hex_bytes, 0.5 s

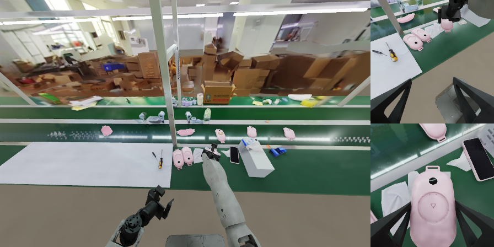R 199 774 457, 31 80 51, 86 0 -52, 88. L -122 679 161, 43 63 65, 83 0 -56, 89. Base. Camera 837, -1 67 75, 100 2 0

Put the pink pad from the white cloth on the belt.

83D81F7E97F181D80E395800800800800800800027800800800
